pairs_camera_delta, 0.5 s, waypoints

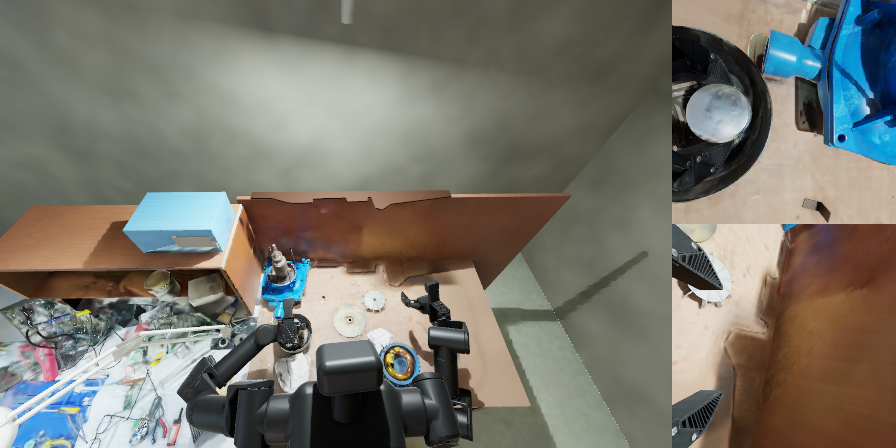R 349 291 1202, -22 -24 94, 96 -22 17, 108. L -198 491 1260, -4 32 95, 99 -9 7, 66. Camera 1301, 0 -65 -76

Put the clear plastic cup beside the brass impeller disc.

L: position x=+0 y=-6 z=-8 grip=-7
